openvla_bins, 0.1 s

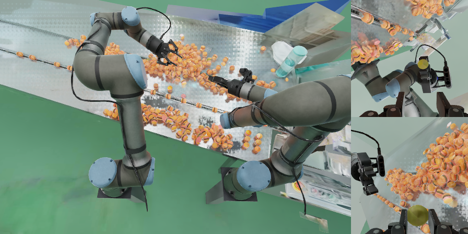R 188 -195 997, -71 -41 57, 57 14 81, 30. L 14 -288 999, 83 56 0, 55 -80 -24, 43. Camera 999, 1 -47 -88

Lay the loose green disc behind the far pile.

116 122 125 135 122 131 0 136 133 128 128 128 127 127
